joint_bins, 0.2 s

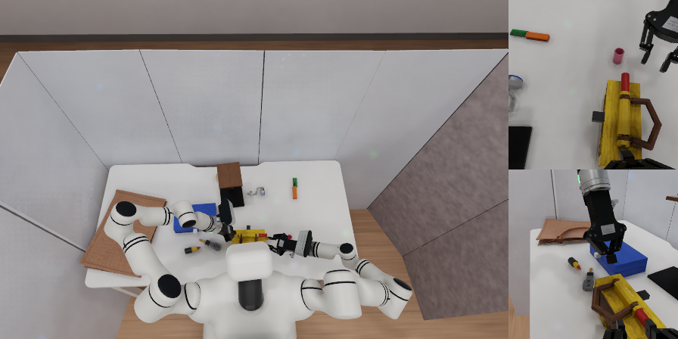R joints 1 80 47 91 -49 34 -109, 247 -89 131, 31 81 -50, 94 -34 4, 28. L joints -65 -68 -12 -101 93 -25 13, 291 64 128, 9 -45 -89, -98 -18 -1, 0. Camera -106 12 1395, 49 -3 -87, -3 -100 2

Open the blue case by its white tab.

171 101 95 148 110 97 182 117 171 139 116 130 89 147 191 0
